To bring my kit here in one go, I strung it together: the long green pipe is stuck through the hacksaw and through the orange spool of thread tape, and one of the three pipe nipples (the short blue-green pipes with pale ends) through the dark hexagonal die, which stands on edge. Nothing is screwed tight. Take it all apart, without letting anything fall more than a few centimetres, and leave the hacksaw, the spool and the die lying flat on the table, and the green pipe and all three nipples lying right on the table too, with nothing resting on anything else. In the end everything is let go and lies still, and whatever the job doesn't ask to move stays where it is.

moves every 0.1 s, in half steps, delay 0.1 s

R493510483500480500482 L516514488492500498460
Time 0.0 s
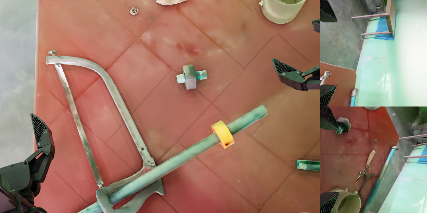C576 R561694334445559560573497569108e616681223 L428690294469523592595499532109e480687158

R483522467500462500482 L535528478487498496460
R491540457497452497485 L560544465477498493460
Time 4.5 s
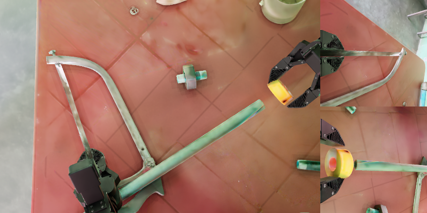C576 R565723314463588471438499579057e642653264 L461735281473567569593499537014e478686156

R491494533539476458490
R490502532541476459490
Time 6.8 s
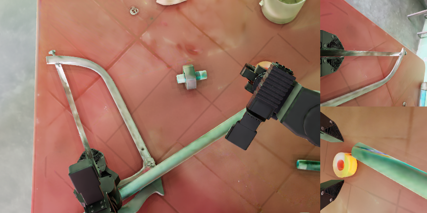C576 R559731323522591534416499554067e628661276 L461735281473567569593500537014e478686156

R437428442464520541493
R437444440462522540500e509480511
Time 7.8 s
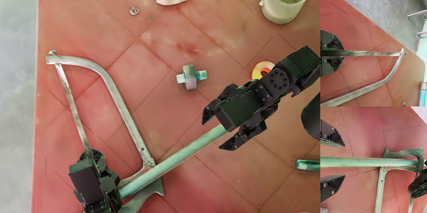C576 R526720290458587474445499584056e628668265 L461735281473567569593500537014e478686156

R497504491
hold
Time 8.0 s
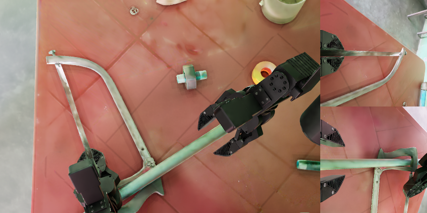C576 R525721288455585472447500585056e628669262 L461735281473567569593500537014e478686156

hold
hold
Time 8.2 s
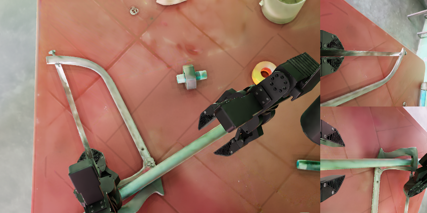C576 R525721288455585472447500585056e628670262 L461735281473567569593500537014e478686156

R486520491499498502495
R475540486500498500495
R475550481
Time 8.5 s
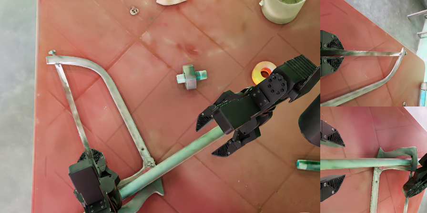C576 R523723287455584472447500585053e627671262 L461735281473567569593500537014e478686156

R474544483
R480538485
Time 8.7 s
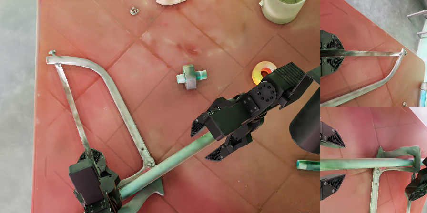C576 R521728285455585471447500585051e625672261 L461735281473567569593500537014e478686156

R481532488
R489518494500498500460
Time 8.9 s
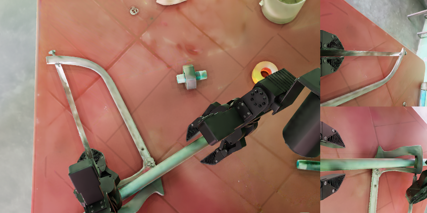C576 R519732284455585471447500585051e623674261 L461735281473567569593500537014e478686156

R496504499500498500460
R499500502500500500460
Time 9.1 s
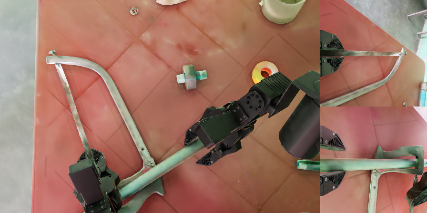C576 R518733283455584471446500584033e623675260 L461735281473567569593500537014e478686156

R502500501500500500476
R502500501500500500476
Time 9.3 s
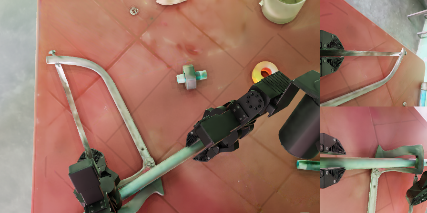C576 R518733283455584471446500584025e623675260 L461735281473567569593500537014e478686156

R501500498500500500476
R525498514
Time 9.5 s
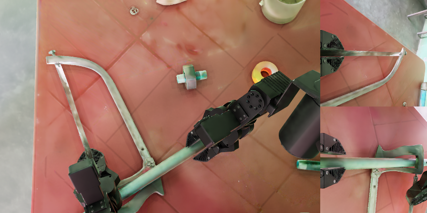C576 R518733283455584471446500584025e623674260 L461735281473567569593500537014e478686156

R547494530
R575494547
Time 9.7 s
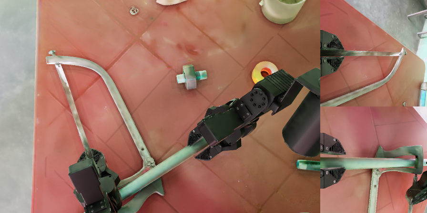C576 R520733285454584471446500584025e625673260 L461735281473567569593500537014e478686156

R587494556
R596494560 Le479498500
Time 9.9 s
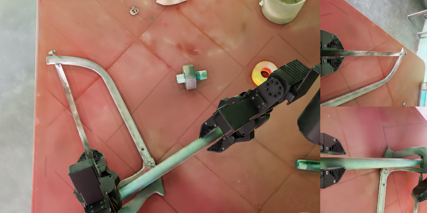C576 R527731290454584471446500584025e629669260 L461735281473567569593500537014e477686156

R594494560 Le477498501
R594492560
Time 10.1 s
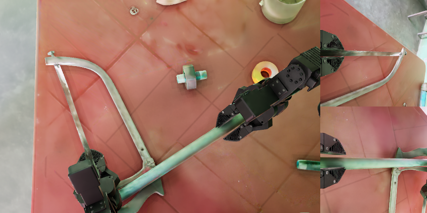C576 R536730295454584471446500584025e634664260 L461735281473567569593500537014e476686155

R595492558 L504498501
R594492560 L504498501
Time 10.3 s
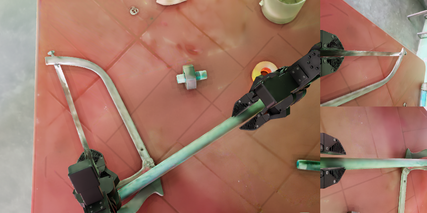C576 R545729301454584471446500584025e638660260 L461735281472567569593500537014e475686155

R594492560
R599500551
